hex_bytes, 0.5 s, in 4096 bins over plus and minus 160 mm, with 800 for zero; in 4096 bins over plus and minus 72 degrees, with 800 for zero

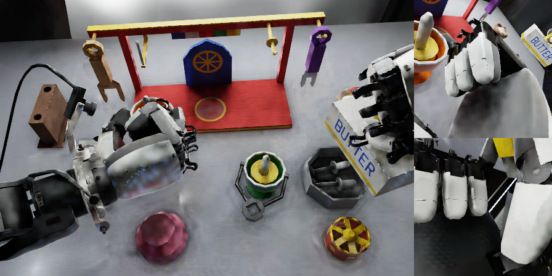R 187 322 236, 0 100 -1, 94 0 35, 18, tips 44 95 67, 46 50 72, 27 74 5, 40 74 -9, 51 73 -27. L -103 410 327, 1 65 76, 100 -1 -1, 59, tips 33 -115 72, 34 -31 75, 12 -75 5, 24 -76 -10, 38 -78 -26. Camera 491, -4 82 56, 100 5 0

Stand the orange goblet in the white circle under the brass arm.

800800800800800800FFF8008008008008008008008008008008008008008008008447C686182380E7EC992800800800800800800800800800800800800800800800
